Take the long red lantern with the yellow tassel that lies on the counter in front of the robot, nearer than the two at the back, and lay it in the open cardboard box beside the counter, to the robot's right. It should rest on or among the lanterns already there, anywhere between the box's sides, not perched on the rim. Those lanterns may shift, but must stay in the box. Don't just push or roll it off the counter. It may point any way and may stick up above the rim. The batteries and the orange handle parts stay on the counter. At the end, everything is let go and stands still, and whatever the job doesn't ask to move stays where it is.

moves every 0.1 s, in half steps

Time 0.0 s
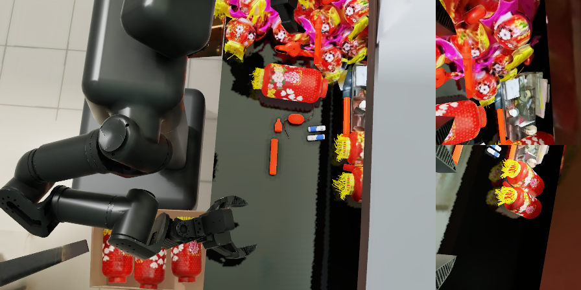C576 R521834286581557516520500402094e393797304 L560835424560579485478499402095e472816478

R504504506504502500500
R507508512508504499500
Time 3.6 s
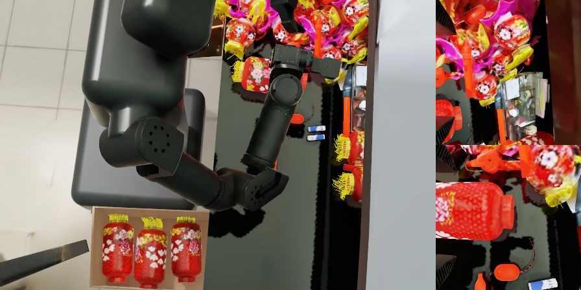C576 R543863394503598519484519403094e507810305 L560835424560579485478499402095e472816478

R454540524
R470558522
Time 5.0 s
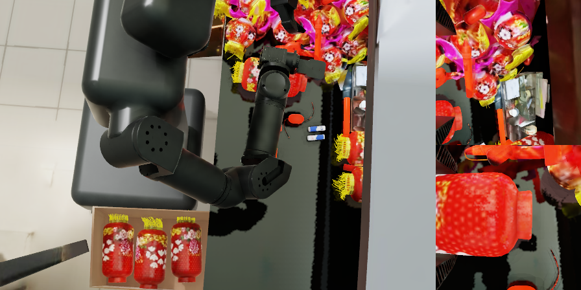C576 R538878399503598519484520403088e510807307 L560835424560579485478499402095e472816478

R500502498
hold
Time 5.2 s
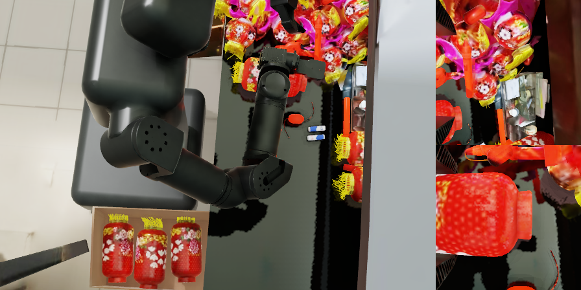C576 R538878399503598520484520403088e511806306 L560835424560579485478499402095e472816478

hold
R500492496
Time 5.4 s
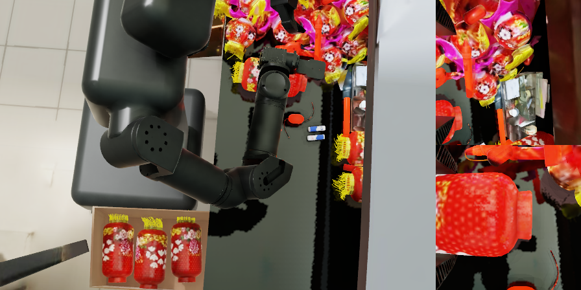C576 R538878399503598520484520403088e511806306 L560835424560579485478499402095e472816478

R500482494
R498454478498500500490
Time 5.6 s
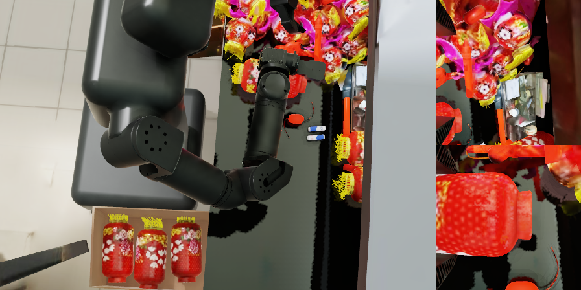C576 R537876397502598518484519403088e511806305 L560835424560579485478499402095e472816478

R497430462
R496430428496500498490e512458427
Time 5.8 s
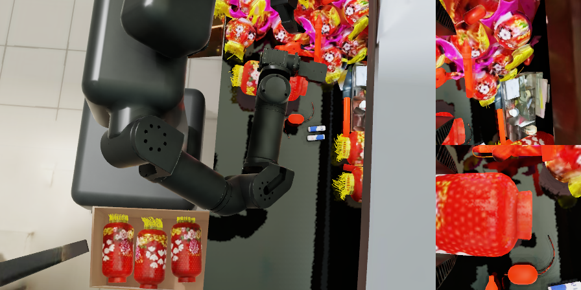C576 R536869392502598517483517403088e512803299 L560835424560579485478499402095e472816478

R492442402494498498490e505450407
R489462383492498497490
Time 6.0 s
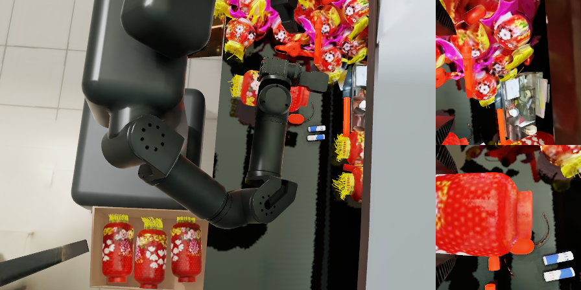C576 R536865381503599514484515402088e511799289 L560835424560579485478499402095e472816478

R483476379494498496490
R477484379494496498490
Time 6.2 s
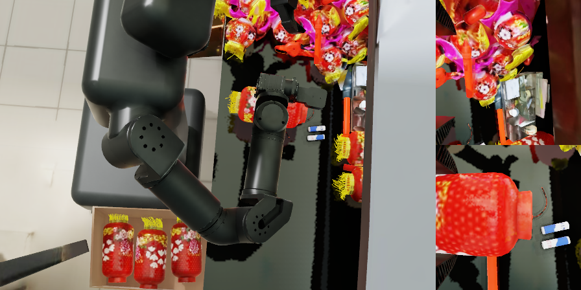C576 R534863368503599512484512402088e508795279 L560835424560579485478499402095e472816478

R477488379494496498490e456450401
R477492379e448446404
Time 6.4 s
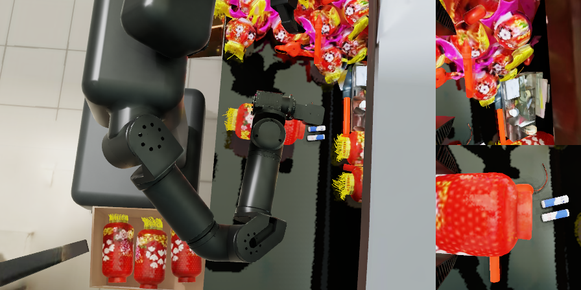C576 R532863358503599510485511402088e504792271 L560835424560579485478499402095e472816478

R472496378496498498490
R466498378496496500490
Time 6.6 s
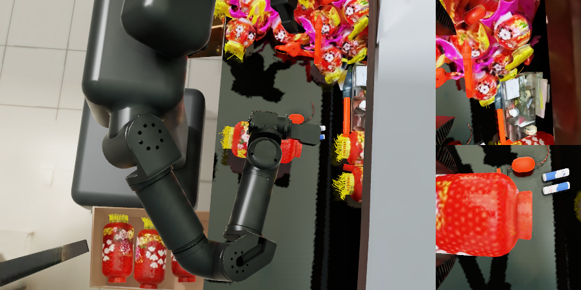C576 R528863342503600509486509401088e495785259 L560835424560579485478499402095e472816478

R465496382
R463496381
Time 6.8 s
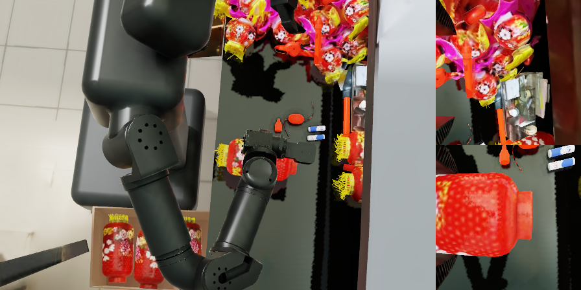C576 R526863333503600508487509401088e489781253 L560835424560579485478499402095e472816478

R457496383500496500490
R449498386
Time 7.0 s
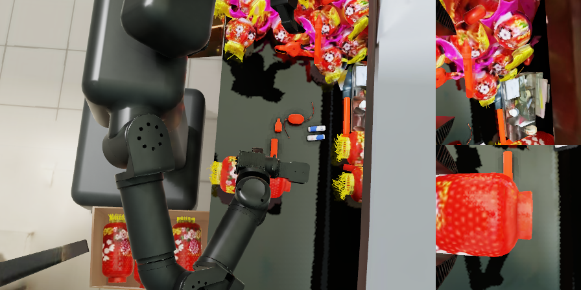C576 R521863321503600509488509401088e479775247 L560835424560579485478499402095e472816478

R445498386502496500490
R434498393
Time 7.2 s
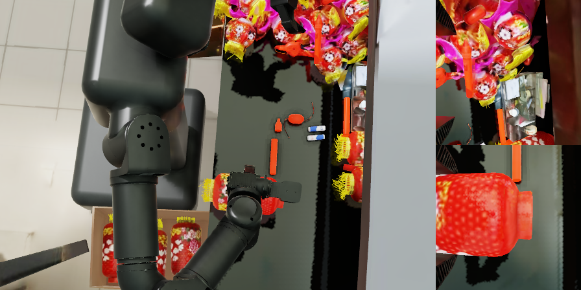C576 R516862309503599510489510401088e468768243 L560835424560579485478499402095e472816478

R426500395502496500490
R413500406504494502490
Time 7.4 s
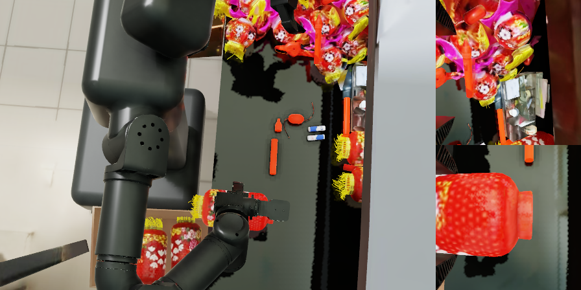C576 R509862299504599511491511401088e457761241 L560835424560579485478499402095e472816478

R407502409504496502490
R396504426504496502490
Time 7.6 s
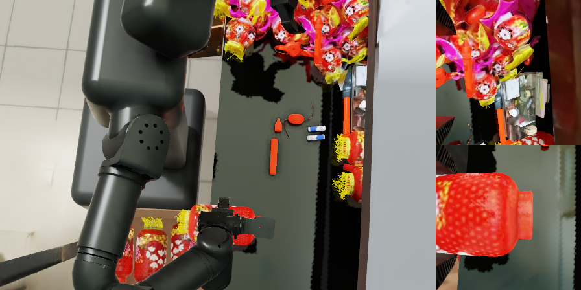C576 R498863287504599513493513401088e444752242 L560835424560579485478499402095e472816478

R385506439504498504490e428410524
R376510457504498504490e444408528
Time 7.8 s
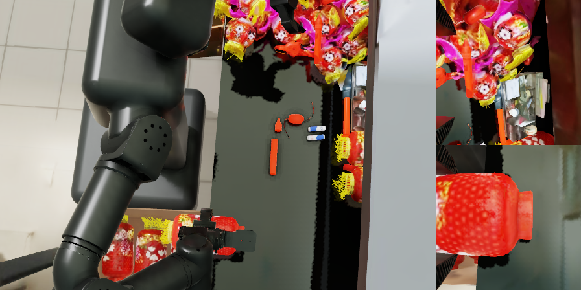C576 R487864281503599515494515401088e436743244 L560835424560579485478499402095e472816478

R373514464502496504490
R366520480504498506490
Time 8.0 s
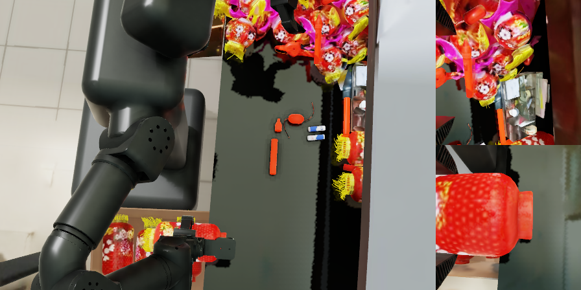C576 R477865278503599515495515401088e432737247 L560835424560579485478499402095e472816478

R367524488504500504490
R369536498506500504490
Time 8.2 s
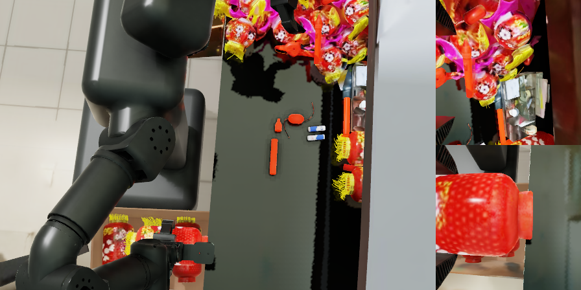C576 R462868276503599517496517402088e428732250 L560835424560579485478499402095e472816478

R370544504506500506490e504488502
R386560503e521518484
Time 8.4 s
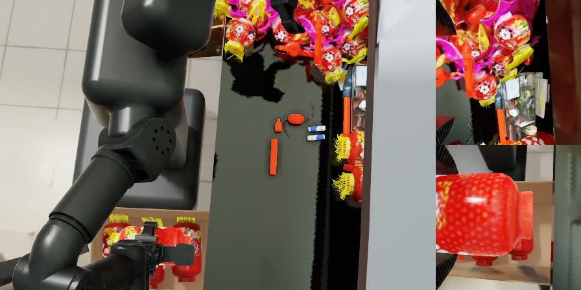C576 R451873276502598519496519402088e428732250 L560835424560579485478499402095e472816478

R396572504
R430570501
